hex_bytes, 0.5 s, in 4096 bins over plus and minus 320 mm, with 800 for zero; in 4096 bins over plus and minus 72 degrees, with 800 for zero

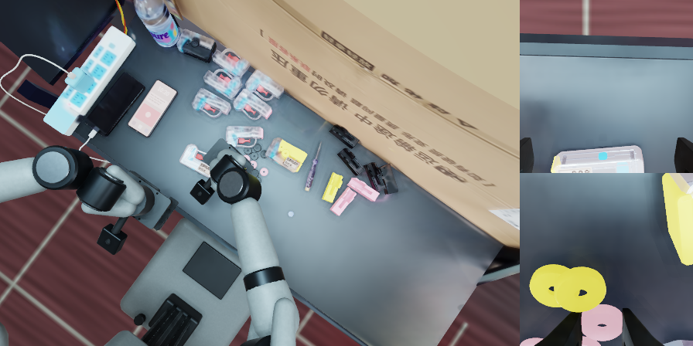R -73 819 89, 9 99 10, -74 0 68, 18. L -234 707 -3, 0 100 -1, -83 0 56, 67. Camera 834, -1 100 8, 100 1 0

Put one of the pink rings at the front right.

81064B6F282C7FE9B0EEF731810824800807500410
